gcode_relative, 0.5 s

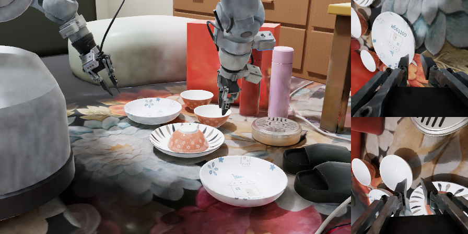R 472 -70 82, 11 40 -91, -23 -88 -42, 29. L 246 190 89, 43 -22 -88, -80 36 -48, 23. Camera -91 -918 444, 41 84 -36, 90 -44 0

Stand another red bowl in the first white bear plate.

T1 G91 G1 X2.3 Y20.8 Z-38.6 A0.0 B0.0 C0.0 S24.2
T2 G91 G1 X0.0 Y-0.6 Z0.5 A-0.1 B-0.2 C-0.1 S23.0
